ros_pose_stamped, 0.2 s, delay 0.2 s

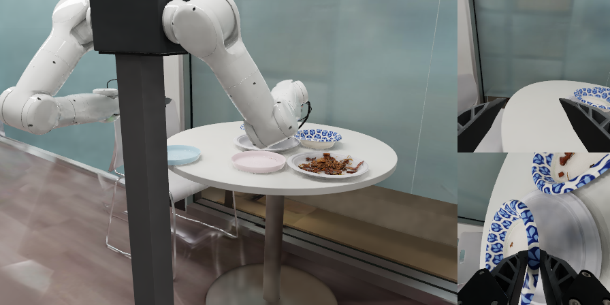R 578 -122 74, 63 45 -63, -26 -65 -72, 7. L 371 251 194, 100 -4 -7, -4 -100 4, 72. Camera -779 -720 444, 82 49 -30, 51 -86 0
right_pose: {position: {x: 0.5783, y: -0.1220, z: 0.0737}, orientation: {x: -0.869, y: 0.251, z: -0.265, w: 0.335}}
right_gripper: {position: 0.0070}
left_pose: {position: {x: 0.3710, y: 0.2508, z: 0.1935}, orientation: {x: 0.730, y: -0.001, z: 0.682, w: 0.029}}
left_gripper: {position: 0.0720}

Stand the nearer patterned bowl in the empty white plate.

right_pose: {position: {x: 0.5888, y: -0.1234, z: 0.0641}, orientation: {x: -0.869, y: 0.251, z: -0.265, w: 0.333}}
right_gripper: {position: 0.0058}
